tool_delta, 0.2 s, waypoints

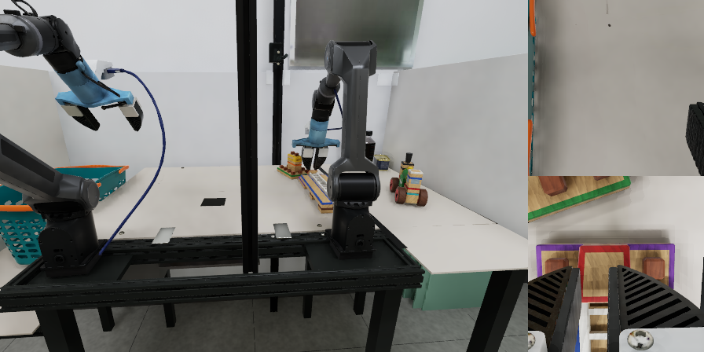R 178 256 915, -4 96 29, 100 1 9, 14. L -387 81 681, 1 74 67, 100 -1 -1, 95. Camera 318, 0 31 95, 100 0 0

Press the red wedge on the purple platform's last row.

R487500514500491501499 L500500500500500501501
